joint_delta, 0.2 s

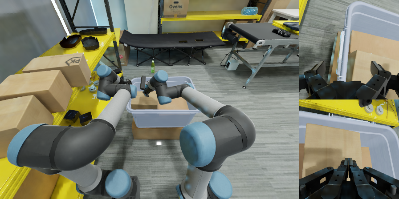R joints -163 -77 99 -145 -75 -69, 585 142 597, 42 41 -81, 90 -9 43, 1. L joints -184 -88 106 -138 -100 -19, 603 293 622, 48 -22 -85, 12 -94 31, 85. Camera -120 77 1240, 69 3 -72, 2 -100 -2

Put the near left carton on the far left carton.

R500500500500500500499 L500513513476499508501
